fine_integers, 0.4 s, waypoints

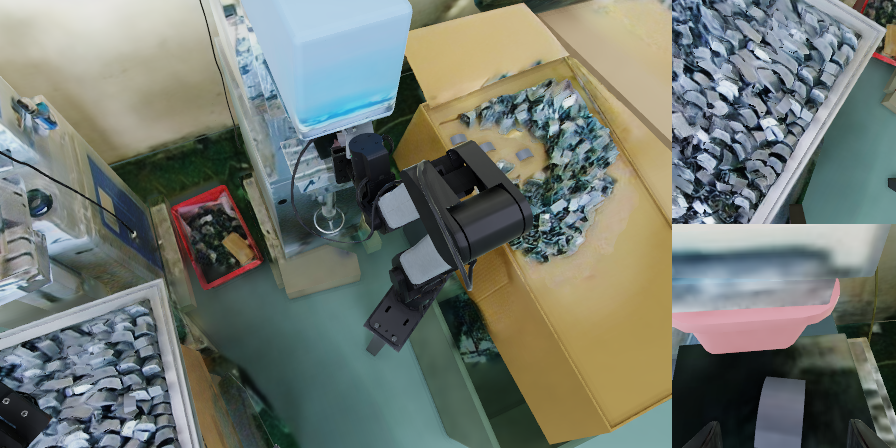R 282 -398 54, 72 -54 -43, -59 -81 2, 46. L 270 271 296, 44 0 -90, 1 -100 0, 98. Camera 0 22 808, 23 -32 -92, -79 -61 1
28193,-39806,5400,22867,-7311,14279,4607,27046,27149,29614,30603,97,7079,9819

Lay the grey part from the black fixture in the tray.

29872,-40839,3642,22703,-8182,13816,4640,27054,27152,29635,30600,99,7094,9820
